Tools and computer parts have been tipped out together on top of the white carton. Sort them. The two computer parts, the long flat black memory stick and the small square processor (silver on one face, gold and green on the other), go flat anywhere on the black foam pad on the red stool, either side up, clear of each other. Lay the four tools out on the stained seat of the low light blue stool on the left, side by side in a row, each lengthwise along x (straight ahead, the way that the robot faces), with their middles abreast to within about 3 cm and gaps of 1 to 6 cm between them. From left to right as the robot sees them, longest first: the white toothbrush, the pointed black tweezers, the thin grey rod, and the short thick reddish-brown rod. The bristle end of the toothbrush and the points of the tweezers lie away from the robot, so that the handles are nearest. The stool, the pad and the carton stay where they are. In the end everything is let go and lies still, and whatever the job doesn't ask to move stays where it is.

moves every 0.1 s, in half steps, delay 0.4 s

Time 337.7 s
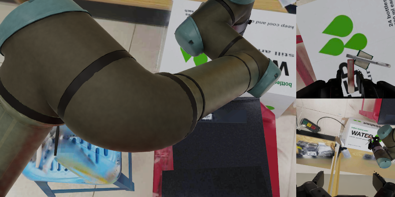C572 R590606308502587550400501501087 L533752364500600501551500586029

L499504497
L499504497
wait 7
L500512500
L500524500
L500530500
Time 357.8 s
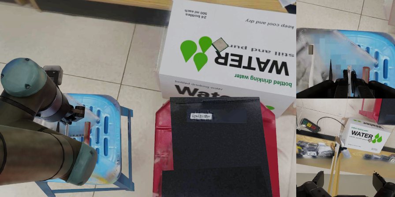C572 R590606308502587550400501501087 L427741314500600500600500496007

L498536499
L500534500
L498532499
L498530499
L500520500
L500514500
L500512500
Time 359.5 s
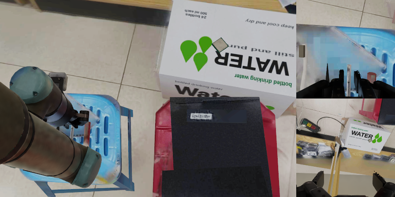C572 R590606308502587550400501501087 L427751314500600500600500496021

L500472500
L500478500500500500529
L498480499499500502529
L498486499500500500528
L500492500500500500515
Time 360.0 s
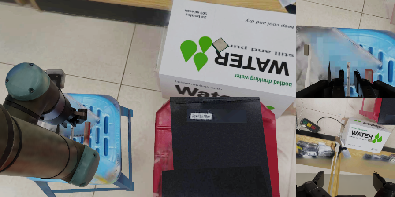C572 R590606308502587550400501501087 L427746314500600500600500496021

hold
hold
hold
hold
L505502507
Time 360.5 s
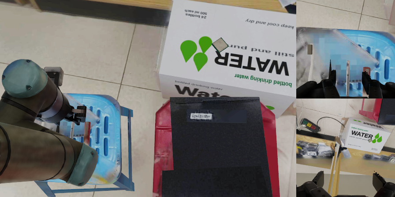C572 R590606308502587550400501501087 L427743314500600500600500496050

L520506525500506500500
L545510554500514500500
L572516580499524502500
L597520601499530502500
L616524615500534500500
L638526622500538500500
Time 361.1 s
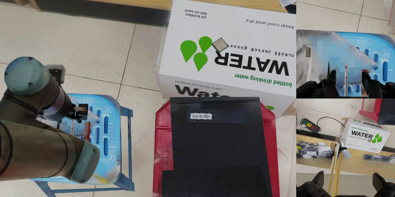C572 R590606308502587550400501501087 L429743317500600500600500494050

L656526626500542500500
L672524623499546502500
L681522615500548500500
L686520601500548500500
L688518586500546500500
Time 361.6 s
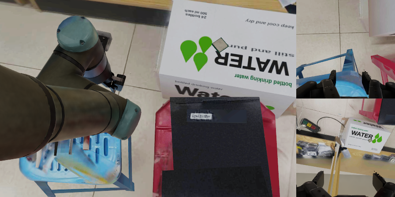C572 R590606308502587550400501501087 L454747341500600500595500470050

L682516572499544502500
L672514557499542502500
L655512542499540502500
L635510529500534500500
L612508518500528500500
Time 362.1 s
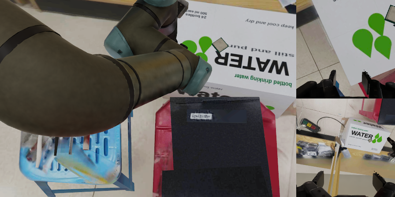C572 R590606308502587550400501501087 L495751366500600500578500438050

L583506508500520500500
L551506504499514502500
L521506500499506502500
L504506500
L499506497
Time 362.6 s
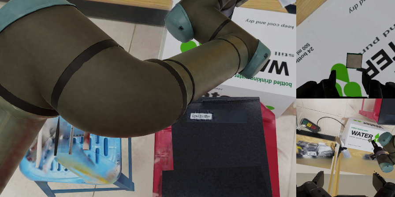C572 R590606308502587550400501501087 L527752374500600500559500419050

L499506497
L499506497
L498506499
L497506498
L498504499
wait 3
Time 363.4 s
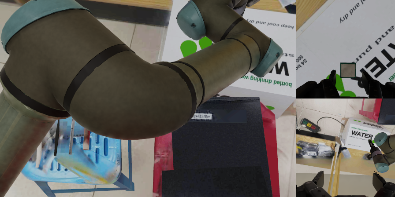C572 R590606308502587550400501501087 L532752374500600500555500417050

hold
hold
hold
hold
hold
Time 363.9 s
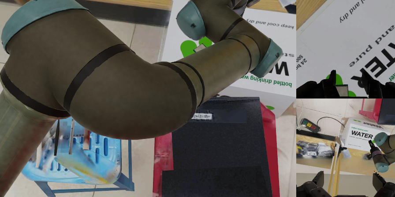C572 R590606308502587550400501501087 L532752374500600500555500417050

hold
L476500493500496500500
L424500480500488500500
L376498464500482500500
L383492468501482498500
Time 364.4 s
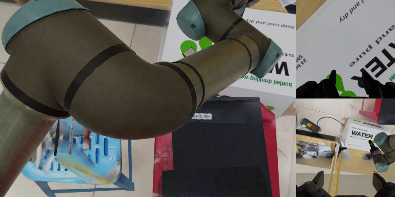C572 R590606308502587550400501501087 L532753374500600500555500417050

L436494482501490498500
L483494497
L502494501
L500496500
L500496500
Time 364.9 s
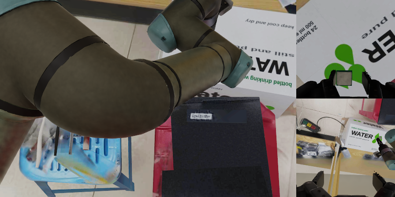C572 R590606308502587550400501501087 L514753369499600500563500422050

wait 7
L496510500
L489520499
L486532497
L482538495
L487534495
L490524497
L495516497
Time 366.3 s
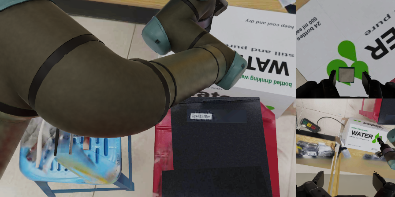C572 R590606308502587550400501501087 L512754369500600500563500423050

L497518498
L498522499
L499522497
L500514500
L498508499
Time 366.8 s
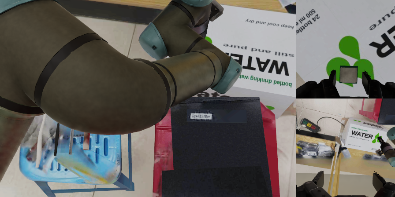C572 R590606308502587550400501501087 L510759368500600500563500423050

L498506499
L498506499
L498506499
L499506497
L499504497
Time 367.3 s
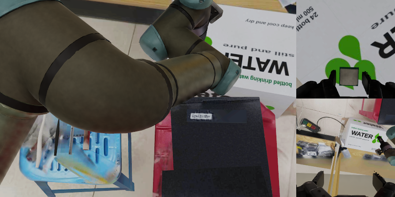C572 R590606308502587550400501501087 L510761368500600500563500423050

L498506499499502502460
L498506499499502502460
L500504500499500502460
L499504497500500500467
L499492497500500500467
L499480497500500500467
L501470498
L502468501
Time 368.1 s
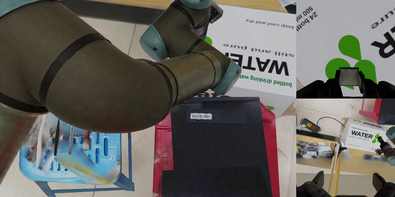C572 R590606308502587550400501501087 L510761368500600500563500422033

L500468500
L500472500
L501472498
L500470500
L500466500
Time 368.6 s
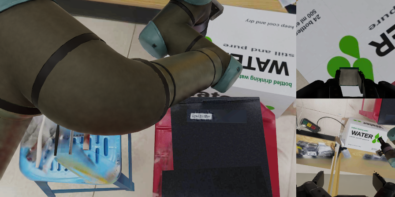C572 R590606308502587550400501501087 L510756368500600500563500423033

L500466500
L501468498
L501472498
L500472500
L500470500
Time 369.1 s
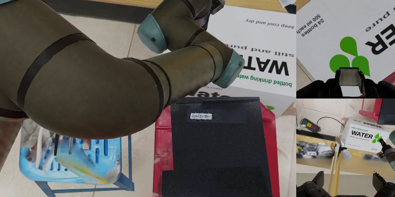C572 R590606308502587550400501501087 L510749368500600500563500423033

L500466500
L501468498
L500468500
L498474499
L500484500
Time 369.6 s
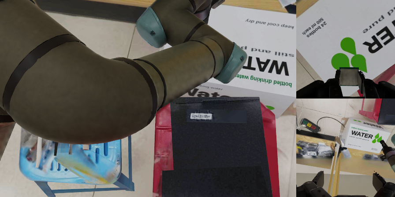C572 R590606308502587550400501501087 L510743368500600500563500423033

L500494500
hold
hold
hold
L515482486500506500490
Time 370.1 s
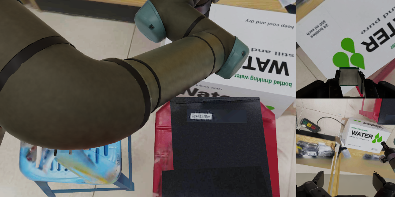C572 R590606308502587550400501501087 L510737368500600500563500423033

L552436442500518500490
L594374376500534500490
L621324309500548500490
L580374359500536500490
L570366333500542500490
L551358301500548500490
L546372319500542500490
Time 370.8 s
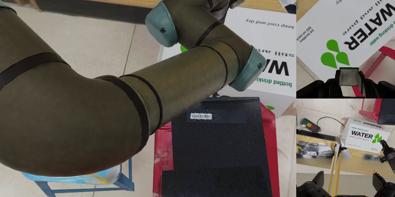C572 R590606308502587550400501501087 L520723354500600500553500415033

L518390331500540500490
L499404336499540502490
L492386304500548500490
L484432378500530500490
L491474444500514500490
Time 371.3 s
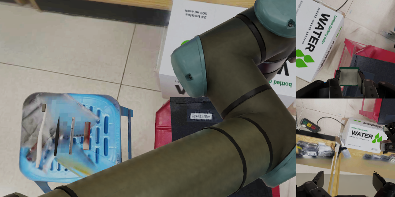C572 R590606308502587550400501501087 L534692316500600500523500403033

L496496486
hold
hold
hold
L499514497
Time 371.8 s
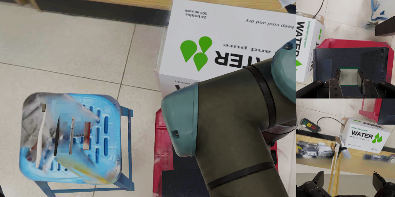C572 R590606308502587550400501501087 L533676288500600500499500400033

L500526500
L500536500
L500536500
L498536499
L498530499
L500532500
L500532500
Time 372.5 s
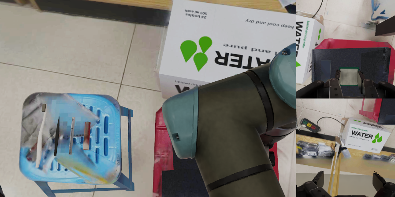C572 R590606308502587550400501501087 L533680288500600500498500400033

L500536500
L498536499
L498536499
L498530499
L500530500
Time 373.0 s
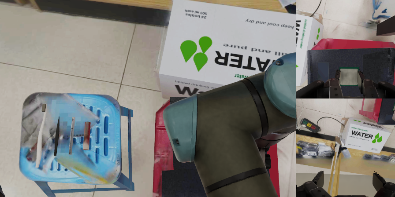C572 R590606308502587550400501501087 L533686288500600500498500400033

L500532500
L500538500
L498536499
L498534499
L498530499
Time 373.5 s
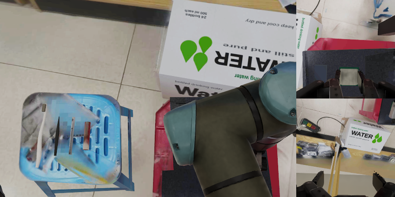C572 R590606308502587550400501501087 L533693288500600500498500400033

L500524500
L500520500
L500512500
L498508499
L498504499500500500514
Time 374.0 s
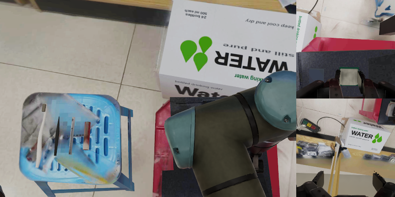C572 R590606308502587550400501501087 L532700288500600500498500400033

L498504499500500500513
L500502500500500500513
L500502500500500500508
L500490500
L500478500
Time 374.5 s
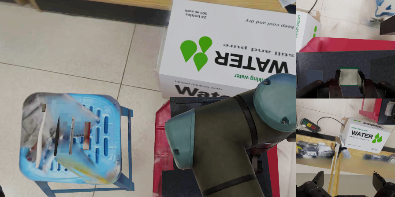C572 R590606308502587550400501501087 L532702288500600500498500400036

L500466500
L501464498
L501472498
L502476501500500500540
L502478501500500500540
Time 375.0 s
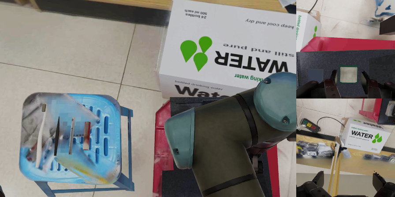C572 R590606308502587550400501501087 L532700288500600500498500400046

L502484501500500500540
L500492500500500500527
L502498501500500500514
hold
hold
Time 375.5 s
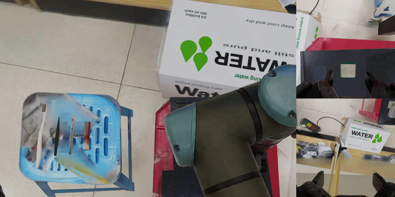C572 R590606308502587550400501501087 L532694288500600500498500400067

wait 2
L473482519
L398434566
L294376611
L332400584
L292392570
L261394543
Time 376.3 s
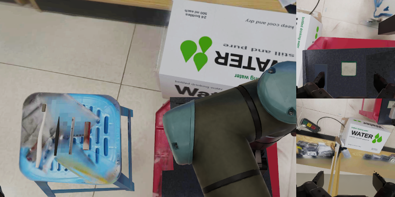C572 R590606308502587550400501501087 L530692290500600500498500400087

L285404538
L327432505
L386460495
L400464494
L474492497
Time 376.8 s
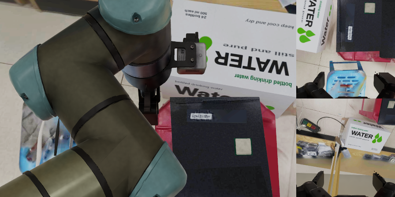C572 R590606308502587550400501501087 L482666307500600500498500400087

hold
hold
hold
hold
hold
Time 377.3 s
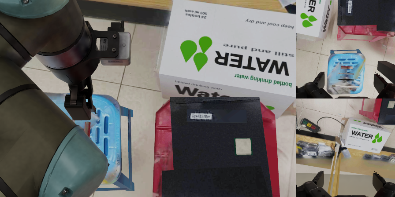C572 R590606308502587550400501501087 L462658307500600500498500400087

hold
hold
hold
hold
hold
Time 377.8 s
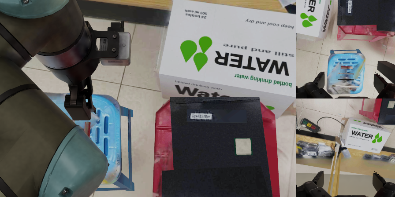C572 R590606308502587550400501501087 L462658307500600500498500400087

hold
hold
hold
hold
hold
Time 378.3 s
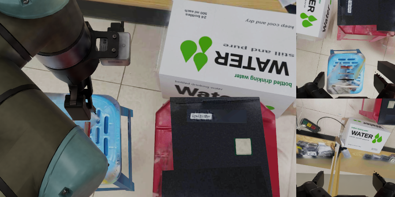C572 R590606308502587550400501501087 L462658307500600500498500400087

done
